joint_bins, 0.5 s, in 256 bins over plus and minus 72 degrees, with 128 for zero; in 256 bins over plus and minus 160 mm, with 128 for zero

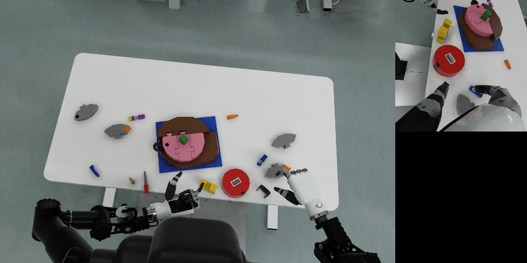R joints 59 -96 -23 120 -83 -44 15, 298 -282 177, 27 64 -72, 94 -1 34, 37, tips 15 124 189, 17 178 205, -4 127 155, -24 136 149, -45 144 144. L joints -30 32 0 -109 -77 -20 1, 292 -1 117, 94 -33 5, -31 -91 -27, 75, tips -1 88 200, -2 193 212, 23 124 157, 41 135 149, 59 146 140. Camera 66 -23 1223, 34 1 -94, 9 -100 2

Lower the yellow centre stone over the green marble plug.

128 128 128 128 128 128 128 110 128 128 128 128 128 128 128 128 128 128 128 128 128 128 128 141 111 128 138 109 129 136 209 128 128 128 128 128 128 128 128 128 128 128 128 128 128 128
